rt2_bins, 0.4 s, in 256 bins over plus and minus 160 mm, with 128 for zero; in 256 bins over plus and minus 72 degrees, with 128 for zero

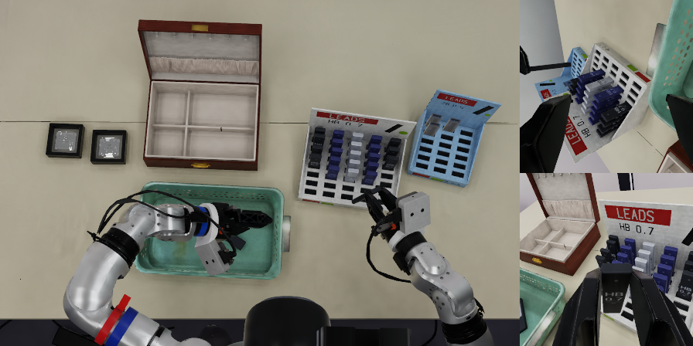R 307 -154 200, 84 47 -28, 42 -88 -23, 19. L 256 50 162, 10 -82 -56, -2 56 -83, 69. Camera 1 35 1367, 28 1 -96, 3 -100 0

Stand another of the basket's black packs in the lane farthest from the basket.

0 153 110 123 117 128 102 236 131 149 121 151 159 167 31
